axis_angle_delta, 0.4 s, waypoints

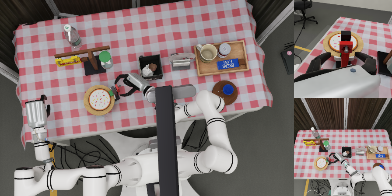R 385 119 130, -27 89 -37, 95 30 2, 53, tips 2 64 131, 4 136 138, -8 89 82, -26 88 79, -46 93 78. L 352 436 215, 52 -25 -81, 85 9 52, 24, tips -3 72 131, -1 119 138, 9 85 83, 27 86 78, 45 93 75. Camera 37 37 1814, 17 -2 -99, -14 -99 0

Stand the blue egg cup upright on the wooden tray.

right position: -0.4 -16.6 2.3; rotation: -0.95 -0.28 -0.13 18.7; gripper: 8.0; thumb: 0.1 -0.8 0.0; index: 0.0 0.9 0.0; middle: 0.0 0.0 0.0; little: 0.0 0.0 0.0
left position: 0.0 0.0 0.0; rotation: -0.15 -0.66 -0.73 0.1; gripper: 3.0; thumb: 0.0 0.0 0.0; index: 0.0 0.0 0.0; little: 0.0 0.0 0.0
